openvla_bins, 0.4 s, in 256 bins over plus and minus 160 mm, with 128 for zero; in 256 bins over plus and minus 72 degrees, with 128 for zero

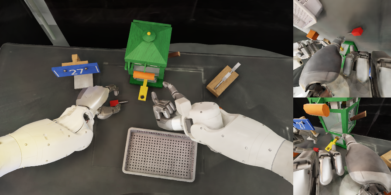R 42 -26 884, -51 -81 30, 63 -59 -50, 43, tips -52 -68 200, -49 -121 200, -25 -77 96, -5 -80 91, 13 -87 82. L -105 9 934, 44 9 89, -22 -96 20, 31, tips -46 75 196, -45 114 196, -25 77 98, -4 79 93, 14 85 83. Camera 950, 0 -30 -95

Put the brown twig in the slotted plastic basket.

156 117 122 140 148 118 121 128 128 128 128 128 128 128 128 128 128 128 128 128 128 128 128 128 128 128 128 128 90 128 128 128 128 128 128 128 128 128 128 128 128 128 128 128
